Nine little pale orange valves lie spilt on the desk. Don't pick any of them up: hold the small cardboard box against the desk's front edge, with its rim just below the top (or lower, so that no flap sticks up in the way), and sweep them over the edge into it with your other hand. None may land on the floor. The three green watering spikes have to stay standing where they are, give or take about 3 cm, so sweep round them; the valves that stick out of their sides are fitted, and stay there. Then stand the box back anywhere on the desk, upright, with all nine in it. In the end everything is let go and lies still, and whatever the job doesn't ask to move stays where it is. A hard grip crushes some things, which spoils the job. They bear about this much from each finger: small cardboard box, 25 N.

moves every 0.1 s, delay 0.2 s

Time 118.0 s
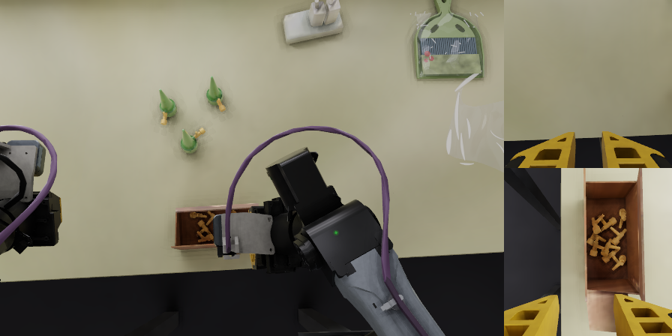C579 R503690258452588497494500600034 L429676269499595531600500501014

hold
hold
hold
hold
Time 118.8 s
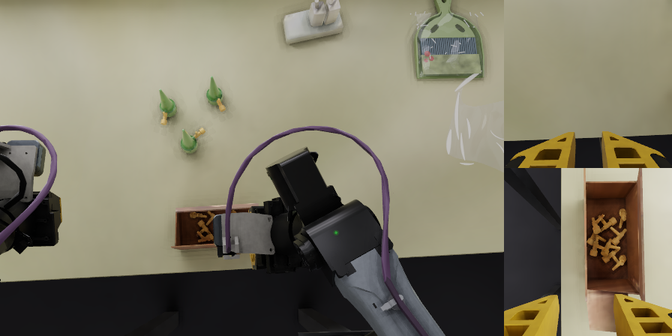C579 R503690258452588497494500600034 L429676269499595531600500501014

hold
hold
hold
hold
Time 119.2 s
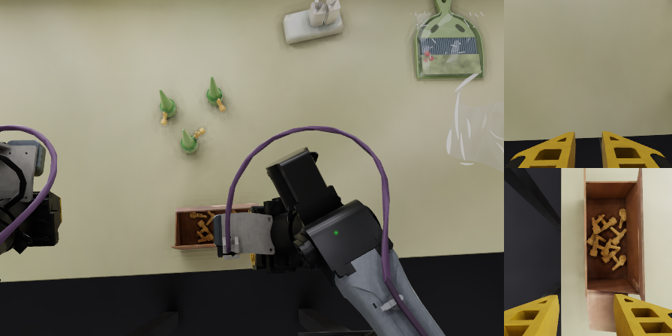C579 R503690258452588497494500600034 L429676269499595531600500501014

done
